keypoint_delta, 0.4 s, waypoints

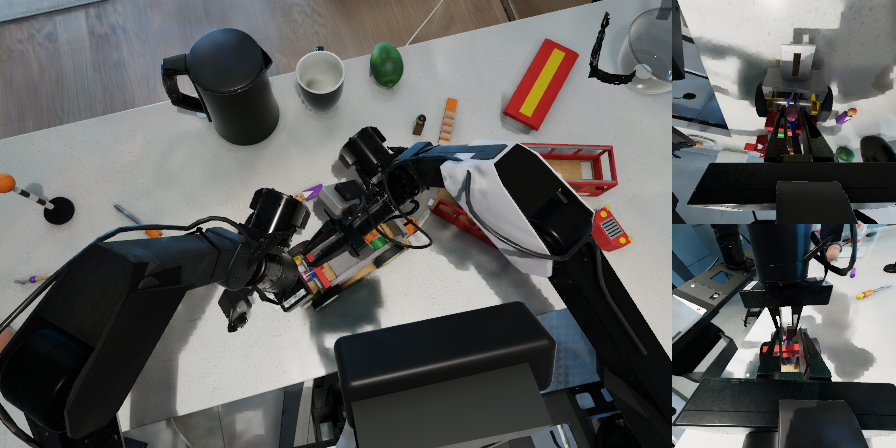R -36 691 138, -77 26 -59, -54 23 81, 19. L -61 731 108, 26 97 5, -55 10 83, 15. Camera 816, 0 96 27, 100 0 0

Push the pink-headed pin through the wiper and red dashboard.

R516495512498500502502498495 L504501503508498485491501511
